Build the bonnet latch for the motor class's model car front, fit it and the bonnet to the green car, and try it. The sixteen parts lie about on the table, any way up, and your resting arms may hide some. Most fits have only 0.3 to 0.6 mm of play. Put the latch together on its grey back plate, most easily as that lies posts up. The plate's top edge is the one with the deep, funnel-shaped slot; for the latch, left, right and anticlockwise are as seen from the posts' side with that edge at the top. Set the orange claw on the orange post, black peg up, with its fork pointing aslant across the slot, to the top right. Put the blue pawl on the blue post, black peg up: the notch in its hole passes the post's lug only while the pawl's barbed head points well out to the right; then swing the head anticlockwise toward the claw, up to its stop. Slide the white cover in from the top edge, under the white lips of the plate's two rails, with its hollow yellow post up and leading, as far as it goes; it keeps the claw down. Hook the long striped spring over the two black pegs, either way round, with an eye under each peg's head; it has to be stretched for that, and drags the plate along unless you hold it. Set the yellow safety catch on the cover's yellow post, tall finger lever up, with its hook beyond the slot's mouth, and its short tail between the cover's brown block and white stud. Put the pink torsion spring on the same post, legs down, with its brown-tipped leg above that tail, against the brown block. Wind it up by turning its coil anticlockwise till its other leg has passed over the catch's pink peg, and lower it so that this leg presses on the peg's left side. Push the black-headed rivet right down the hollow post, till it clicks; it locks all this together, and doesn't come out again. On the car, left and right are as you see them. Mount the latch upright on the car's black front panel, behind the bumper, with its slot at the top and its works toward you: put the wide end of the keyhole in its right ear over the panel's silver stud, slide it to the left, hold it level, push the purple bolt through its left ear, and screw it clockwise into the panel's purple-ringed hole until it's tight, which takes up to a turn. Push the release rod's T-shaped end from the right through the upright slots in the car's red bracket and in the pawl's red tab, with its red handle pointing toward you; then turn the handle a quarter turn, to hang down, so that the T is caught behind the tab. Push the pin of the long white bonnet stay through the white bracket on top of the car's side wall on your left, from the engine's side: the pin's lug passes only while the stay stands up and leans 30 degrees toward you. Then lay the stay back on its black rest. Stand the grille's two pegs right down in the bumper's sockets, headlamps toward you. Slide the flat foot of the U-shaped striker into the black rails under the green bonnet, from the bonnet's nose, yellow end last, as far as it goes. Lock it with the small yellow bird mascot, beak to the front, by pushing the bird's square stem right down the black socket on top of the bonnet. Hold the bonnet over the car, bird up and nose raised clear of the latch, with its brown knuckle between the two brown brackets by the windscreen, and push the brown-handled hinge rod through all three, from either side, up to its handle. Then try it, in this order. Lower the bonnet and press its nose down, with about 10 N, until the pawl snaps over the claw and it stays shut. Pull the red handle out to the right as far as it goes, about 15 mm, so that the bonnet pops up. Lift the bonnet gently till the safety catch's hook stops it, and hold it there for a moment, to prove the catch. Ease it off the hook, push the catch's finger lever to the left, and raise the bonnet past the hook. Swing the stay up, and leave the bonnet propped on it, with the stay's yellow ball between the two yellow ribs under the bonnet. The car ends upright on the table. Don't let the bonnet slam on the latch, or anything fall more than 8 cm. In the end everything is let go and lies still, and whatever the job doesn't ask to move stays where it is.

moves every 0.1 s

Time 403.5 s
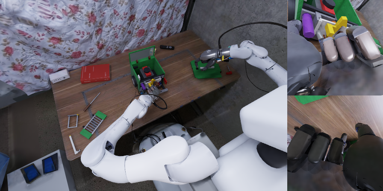C559 R600694422500600500560500420029e688649337 L500711391458515589587533535035e456643267

L499505497
L499504497
L499504498
L499504498
L499504498
L500504498
L500504498
L500503498
L500503498
L500503498
L500503498
L500503498
L500502498
L500502499
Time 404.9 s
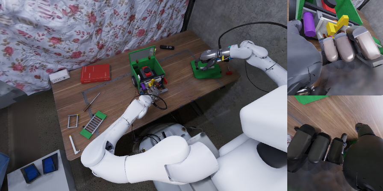C559 R600694422500600500560500420029e688649337 L500712391458516589587533535035e456643267

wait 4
R514503505500503498500 L503499493
R528507510501506495500 L505498487
R535509512502508494500 L507498484
R521506506501506497500 L504499490
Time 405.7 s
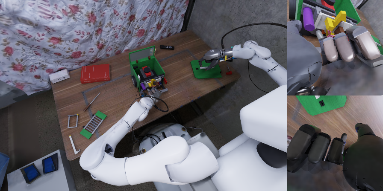C559 R609696425507600502554498416029e690650334 L502711386458516589587533535035e455642264

R521506506501506497500 L503501488
R528508509502506495500 L502501483
R534510511502508494500 L504502479
R521507506501505496500 L503501487
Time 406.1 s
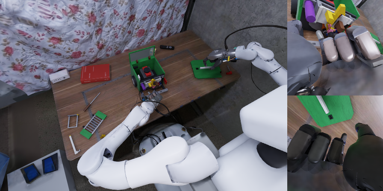C559 R618699428513599504547497412029e691651331 L503712381458516589587534535035e455641260

R520508505501505496500 L501500496
R527511509502507495500
R533513510502508495500
R520508505500505497500
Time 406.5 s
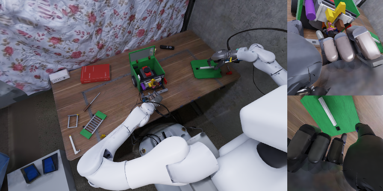C559 R629703432520598505539496408029e691652329 L503712379458517589587534535035e455641259

R520509506500505497500
R526512509502506495500
R532516510502508494500
R519510505501505497500
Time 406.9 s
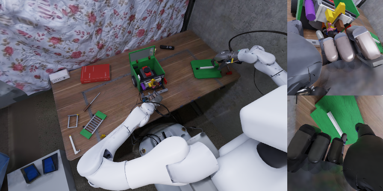C559 R638707435527596505531496405029e692652327 L503712380458516589587533535035e455641259

R519512505501504497500
R525516508501506496500
R531520508501508495500
R518513504501505497500
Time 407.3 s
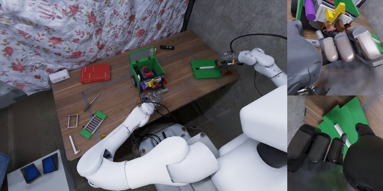C559 R648712438533594505524497403029e692653326 L503712380458516589587533535035e455641259

R517514504501504497500
R524518508501505496500
R530522508501507495500
R518514504501505497500
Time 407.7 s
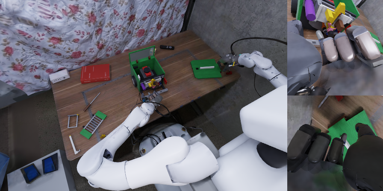C559 R657718441539592504516498401029e691653326 L503712380458516589587533535035e455641259

R516513505501504497500 Le502505497
R523518508501506496500 Le502505497
R526521508501507495500 L501502499
R516514506501504497500 L502502499
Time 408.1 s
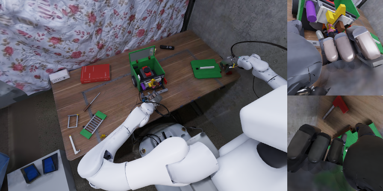C559 R667725444545589502508499400029e690655326 L502712380457516589587534536035e455642258

R512510505501503498500 L502501499
R513509506501503498500 L502501499
R512510505501503498500 L502501499
R510508504501502498500 L502502499
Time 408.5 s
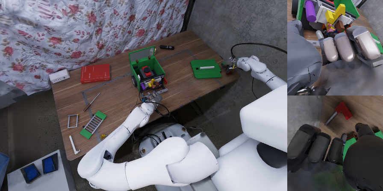C559 R671729446547588502504500400029e690656327 L502712380458516589587534536035e455642258

R508507503500502498500 L502502499
R507506503
R506504503501502499500
R506504503
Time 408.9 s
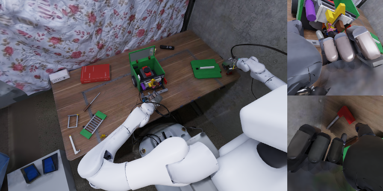C559 R674731447549587501502500400029e689656328 L503712380458516589587533536035e455642258

R505505502501501499500
R505505502
R502503501
hold
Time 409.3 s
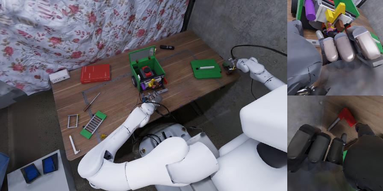C559 R676732447550587501501501400029e689656328 L503712379458516589587533535035e455642258

hold
hold
R503505501499501500500
R506510500
R507510500498500500500
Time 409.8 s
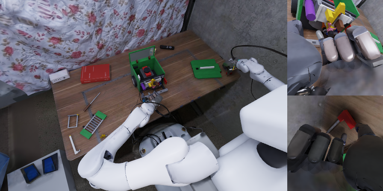C559 R677734447550587500500500400029e688657328 L503712379458516589587533535035e455642258

R505508500
R504505501
R503505500
R503506500
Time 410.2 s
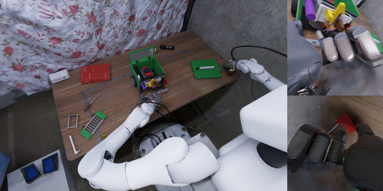C559 R679737447550587499501499400029e688657329 L503712379458516589587533535035e455642258

R503507500
R502505500
R501502499
hold
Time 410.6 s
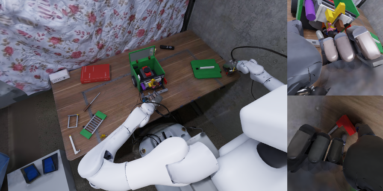C559 R680738447550586499501499400029e688657329 L503712379458516589587533535035e455642258

R500501500499500500485
R500502500499500500485
R500501500500500500480
R500500500500500500486
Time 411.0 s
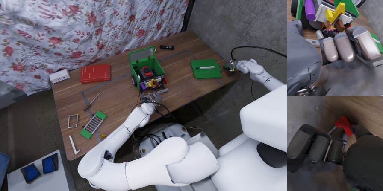C559 R680739448550586499501498400011e688657330 L503712379458516589587533535035e455642258

R500500499500500500490
R500501499500500500490
R500501499500500500491
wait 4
R498487500 L487485495496494496500
R496473501500499500491 L474470490492488491500
R484471508501494500491 L474465498494487493500
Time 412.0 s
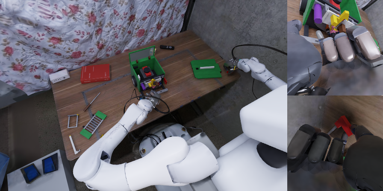C559 R678733448550587500502498400011e689655330 L498707376450528582586529542035e454637257

R473478512501489500491 L484473504495489495500
R469484511500488500491 L493481503495491494500
R466486509500486500491 L494481506495490493505
R464487507501485500491 L494482506494489493505
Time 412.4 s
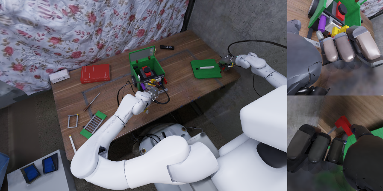C559 R666728451549587508520498402011e689652333 L495700376442541571582526552038e453634262

R472491504501488500491 L496484506496492495500
R471492502500487500491 L497485507495491494500e501504517
R466492501500485500491 L498486506493488492500e502506522
R474492501501488500491 L500487507496491494500
